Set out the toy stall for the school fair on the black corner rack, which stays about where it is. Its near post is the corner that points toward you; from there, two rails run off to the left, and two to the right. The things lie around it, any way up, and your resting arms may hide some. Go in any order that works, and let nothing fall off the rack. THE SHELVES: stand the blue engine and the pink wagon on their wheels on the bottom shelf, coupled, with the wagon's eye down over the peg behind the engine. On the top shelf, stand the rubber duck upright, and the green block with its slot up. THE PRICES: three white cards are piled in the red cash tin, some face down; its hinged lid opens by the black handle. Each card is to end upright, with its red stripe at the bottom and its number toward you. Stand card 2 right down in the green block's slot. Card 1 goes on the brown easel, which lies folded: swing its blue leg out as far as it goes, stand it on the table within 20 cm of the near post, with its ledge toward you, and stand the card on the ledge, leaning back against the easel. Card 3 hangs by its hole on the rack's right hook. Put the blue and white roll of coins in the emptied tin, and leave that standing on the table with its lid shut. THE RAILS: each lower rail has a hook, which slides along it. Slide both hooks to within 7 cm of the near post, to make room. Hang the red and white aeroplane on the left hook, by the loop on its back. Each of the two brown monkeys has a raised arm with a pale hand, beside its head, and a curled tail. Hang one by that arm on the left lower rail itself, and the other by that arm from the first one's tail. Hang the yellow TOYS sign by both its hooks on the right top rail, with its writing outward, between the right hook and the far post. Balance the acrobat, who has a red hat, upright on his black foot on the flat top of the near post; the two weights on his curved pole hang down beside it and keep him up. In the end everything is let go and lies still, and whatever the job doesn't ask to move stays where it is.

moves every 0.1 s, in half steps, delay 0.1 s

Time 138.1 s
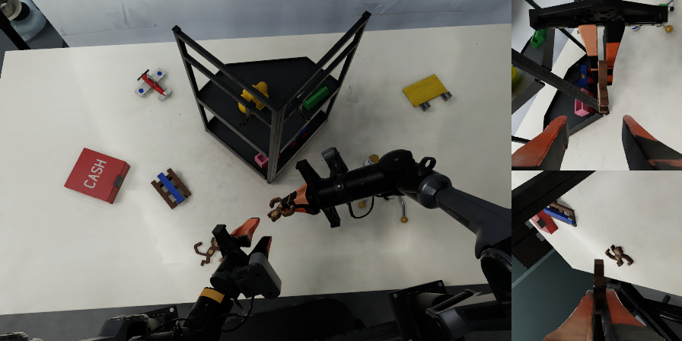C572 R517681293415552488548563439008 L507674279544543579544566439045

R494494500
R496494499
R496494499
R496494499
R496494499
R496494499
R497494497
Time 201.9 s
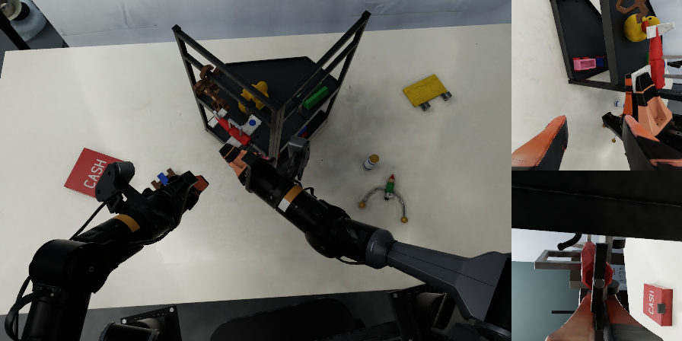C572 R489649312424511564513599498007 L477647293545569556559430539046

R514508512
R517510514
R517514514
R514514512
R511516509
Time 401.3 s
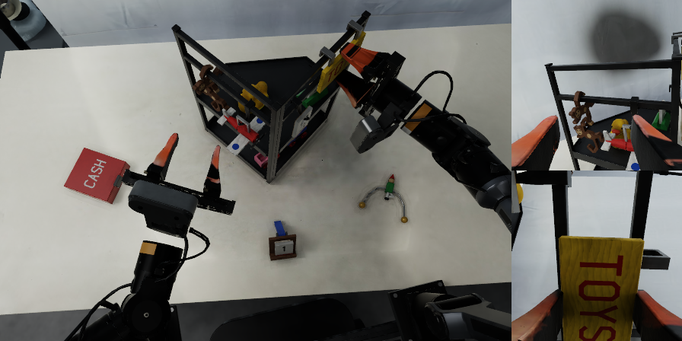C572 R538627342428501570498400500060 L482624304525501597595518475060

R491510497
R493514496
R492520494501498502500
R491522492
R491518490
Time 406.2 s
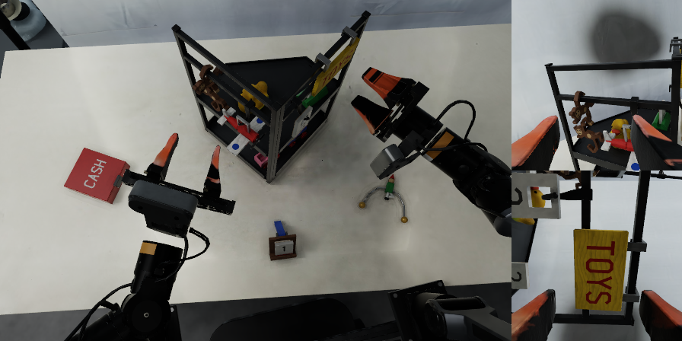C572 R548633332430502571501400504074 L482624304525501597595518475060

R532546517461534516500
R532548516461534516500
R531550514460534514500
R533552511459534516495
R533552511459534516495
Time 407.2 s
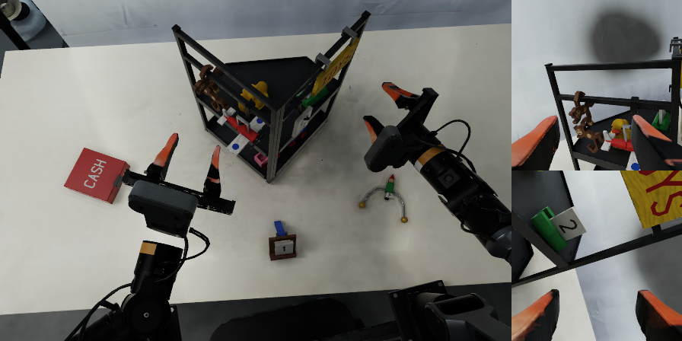C572 R561653335464535587533418547067 L482624304525501597595518475060

R529552500461534516500
R529550498461534516500
R527548498461534516500
R524550497461534516494
R522552496460534514494
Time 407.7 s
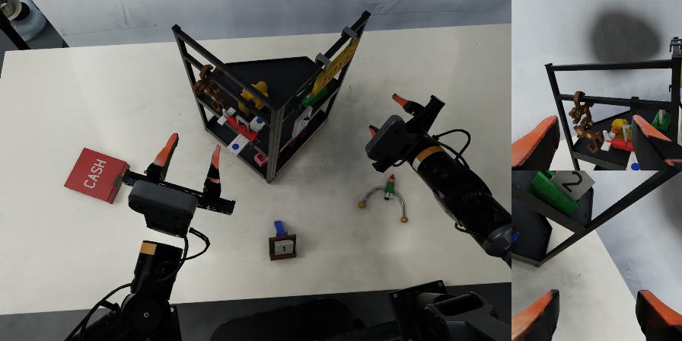C572 R568662334480554582553436555064 L482624304525501597595518475060

R521554494462534513500
R521554492462534513500
R520552490464534511500
R519550488463532509500
R516550485462534511500
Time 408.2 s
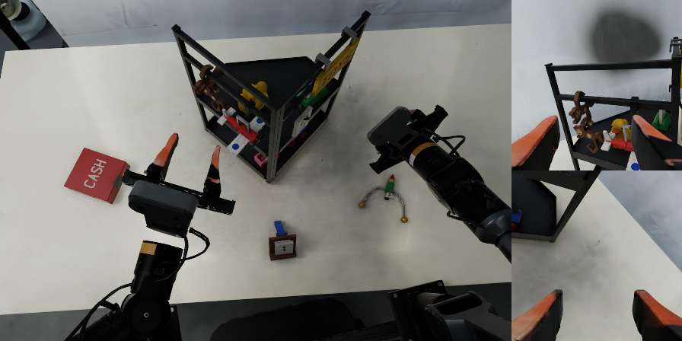C572 R573671332493571570572455553062 L482624304525501597595518475060

R516550483462536511500
R515550481462536511495
R515548481462536511495
R515548479462536511500
R514546477462536511500
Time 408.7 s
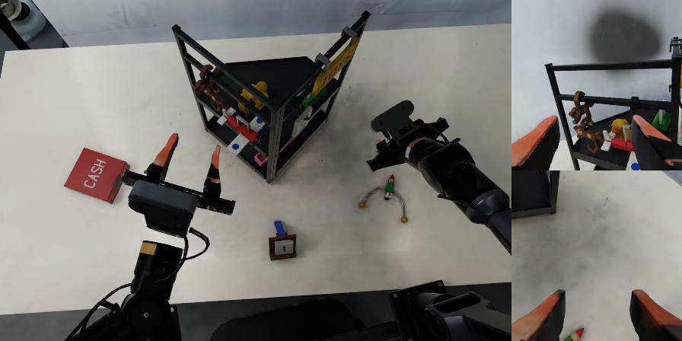C572 R577680329501586552587473542057 L482624304525501597595518475060

R516546476462536511500
R516546476462536511500
R515546475462538511500
R515544473461538510500
R514542471461538510495
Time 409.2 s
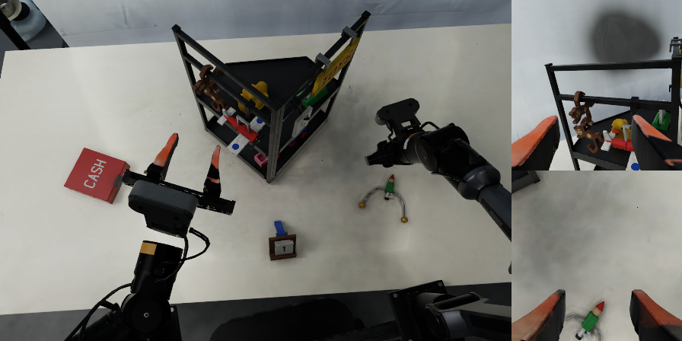C572 R580689324505596529597489522057 L482624304525501597595518475060

R512542471461536510495
R512542471459536510500
R512542469460536512500
R511540467460538512500
R509538466461536510500
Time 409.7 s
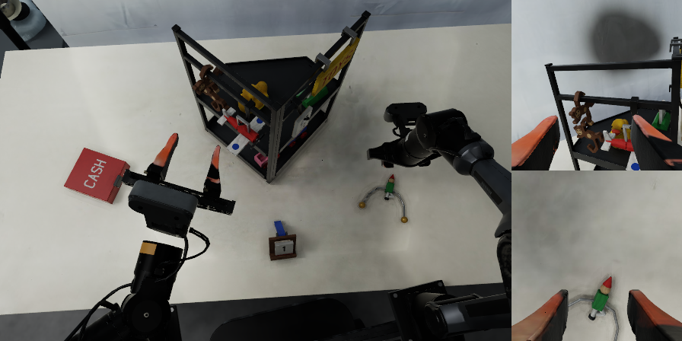C572 R584696320502600504600498497052 L482624304525501597595518475060

R503526476471524507500
R501522477473522506500
R502520479475520507500
R502520479475522507500
R501516481481516506500
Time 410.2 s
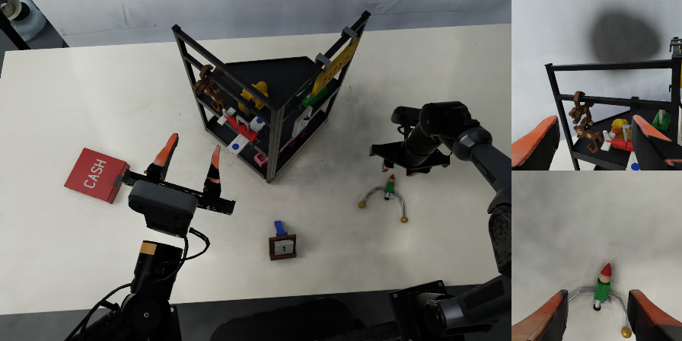C572 R585701317497599488598500480052 L482624304525501597595518475060

R499514484481514506500
R499514484481512506500
R499514484479514506500
R499516482479516506500
R499514484481514506500
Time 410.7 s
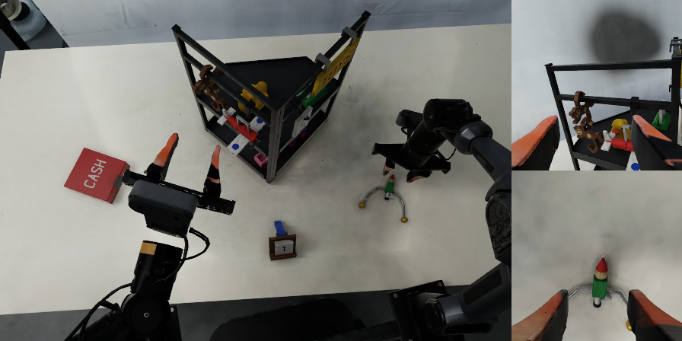C572 R586704315493597479595500469052 L482624304525501597595518475060

R498508486487508504500
R495504489490502503500
R493502492492500502500
R494502493492500502500
R493502492492500502500
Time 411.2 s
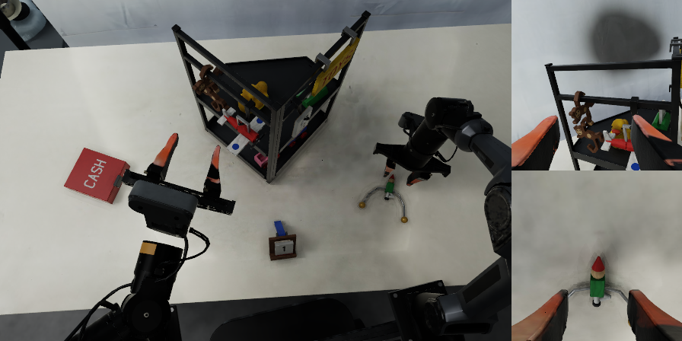C572 R586704314491597476594500466052 L482624304525501597595518475060

R493500492494498502500
R496500493
R497500497
hold
hold
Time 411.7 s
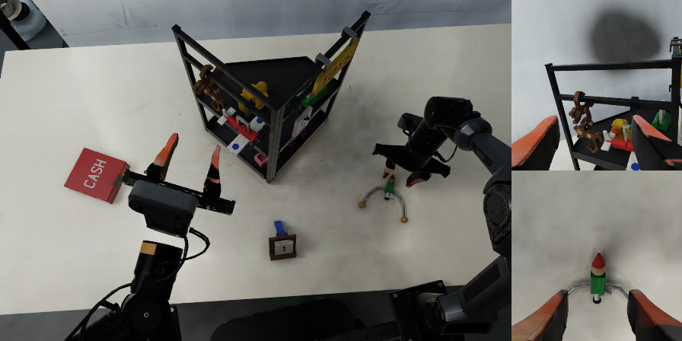C572 R586705313491596474594500465052 L482624304525501597595518475060

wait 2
R497516497
R496528493500500500500
R496530493
R495530491
R496528493
R496526495
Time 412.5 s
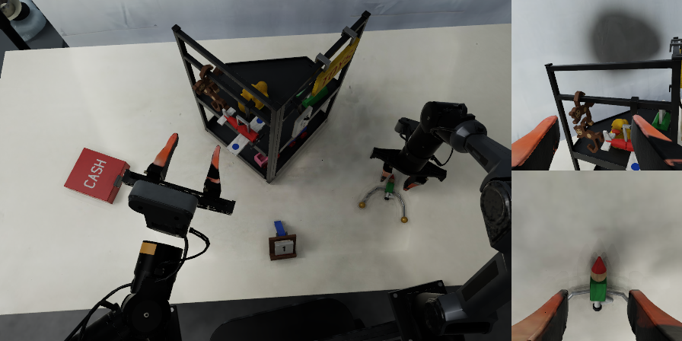C572 R585709312490596473594499465052 L482624304525501597595518475060

R496524495
R496522495
R498522494
R498522494
R499518496
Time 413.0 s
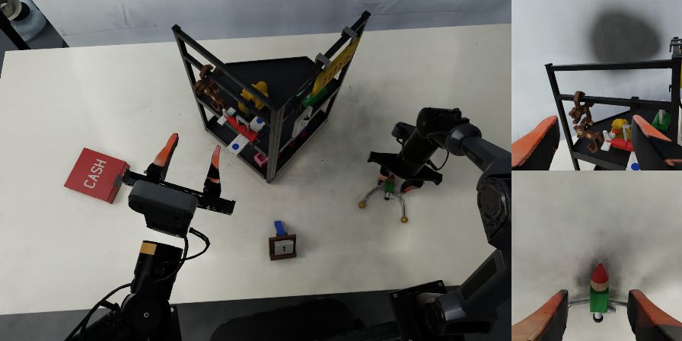C572 R585713311490596473594499465052 L482624304525501597595518475060

R499512498
R499506498
R499504498
R499504498
R499504498
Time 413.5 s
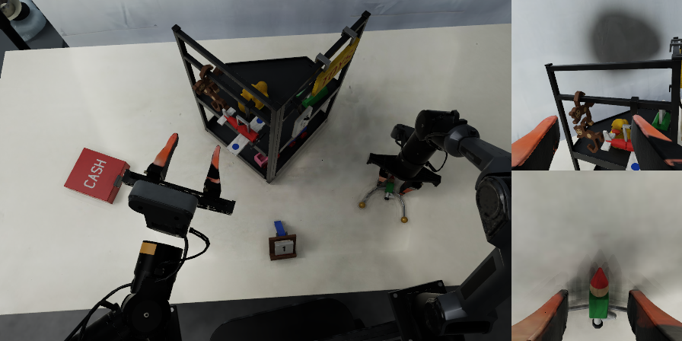C572 R585714311490596473594499465052 L482624304525501597595518475060

hold
hold
hold
R498500501500502500460
R500500500500502500460
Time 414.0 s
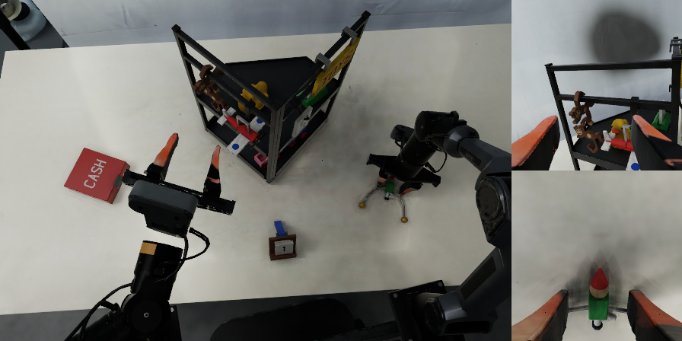C572 R585714311490596473594500465038 L482624304525501597595518475060

R500500500500502500472
R502500499500502500492
R502500499500502500494
R502500499500500500494
R500500500500500500494
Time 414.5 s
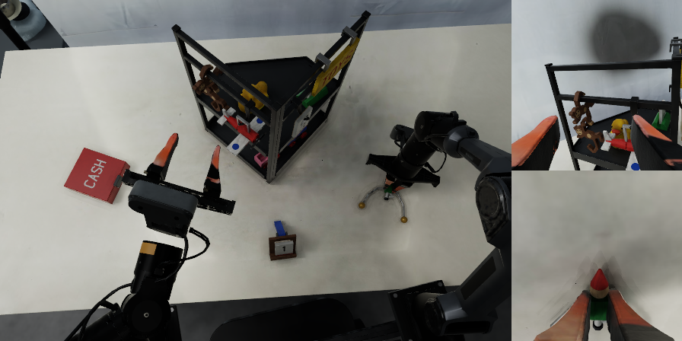C572 R585714311490596474594500465016 L482624304525501597595518475060

R500500500500500500504
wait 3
R500484500
R500470500
R499444498
R498420499
R476400505514494498500
R454392507528490496500
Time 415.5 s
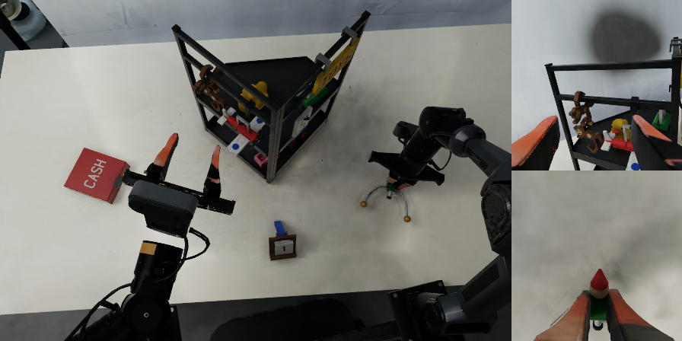C572 R584705310490596475594501465016 L482624304525501597595518475060

R436388509541484496500
R433388506544482495500
R435392505544482495500
R437392506547482496500
R437392506549482498500
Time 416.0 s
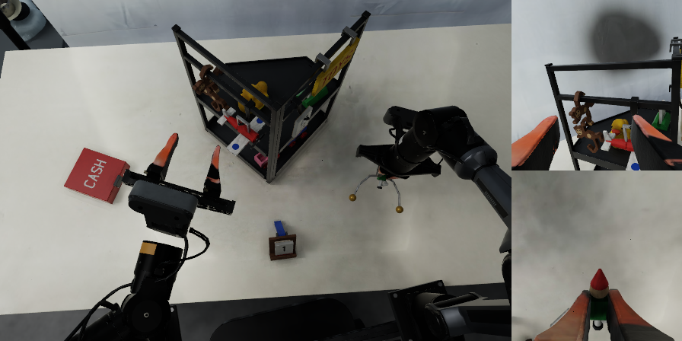C572 R569683311493600502597507478016 L482624304525501597595518475060

R438390508549484498500
R438388508550484500500
R438386508550484500500
R438380510552482501500
R438378510553482503500
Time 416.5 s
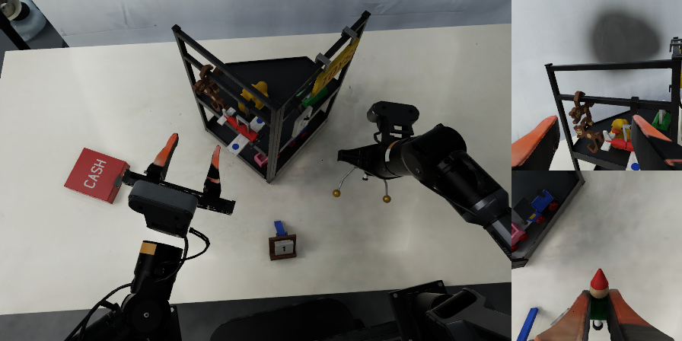C572 R555663310492595531599511494016 L482624304525501597595518475060

R438376510554482505500
R438374508554482505500
R437372506554482505500
R437370506554482507500
R439370504554484507500
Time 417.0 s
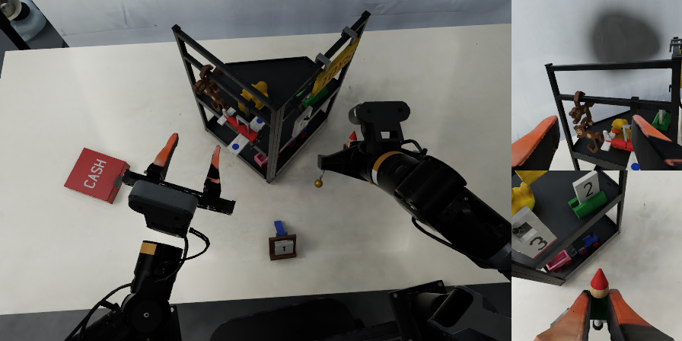C572 R542643310484580558599511512016 L482624304525501597595518475060

R438366502555484509500
R437366500555484509500
R437364500555482509500
R437370500555484509500
R437376500552484507500
